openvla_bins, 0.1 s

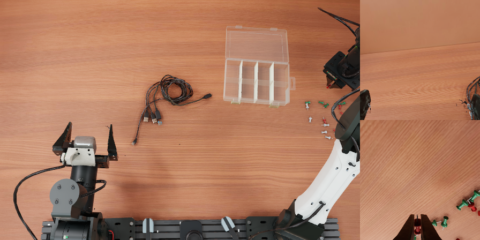R 449 -107 902, -1 32 95, 68 70 -23, 7. L -216 21 737, 2 -93 38, 99 6 11, 93. Camera 881, -1 -30 -96

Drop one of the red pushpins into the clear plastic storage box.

128 128 128 128 128 128 0 128 128 128 128 128 128 255
